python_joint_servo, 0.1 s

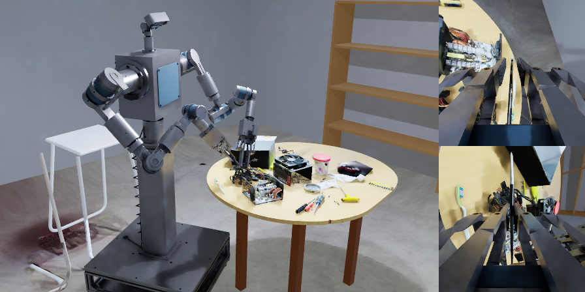R joints 132 -93 -140 -100 28 86 -67, 360 109 137, 40 52 -75, 61 46 64, 7. L joints -116 -83 137 -106 -44 79 -16, 446 13 148, 8 -65 -75, -69 -58 43, 23. Camera 940 -1680 883, -32 88 -34, 94 34 0
right.servo_j([2.307, -1.632, -2.438, -1.742, 0.485, 1.494, -1.171])
right.gripper.move(0.007)
left.servo_j([-2.019, -1.447, 2.397, -1.843, -0.771, 1.384, -0.277])
left.gripper.move(0.023)

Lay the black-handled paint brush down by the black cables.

right.servo_j([2.311, -1.649, -2.437, -1.724, 0.486, 1.518, -1.169])
right.gripper.move(0.000)
left.servo_j([-2.036, -1.410, 2.363, -1.892, -0.816, 1.423, -0.282])
left.gripper.move(0.025)
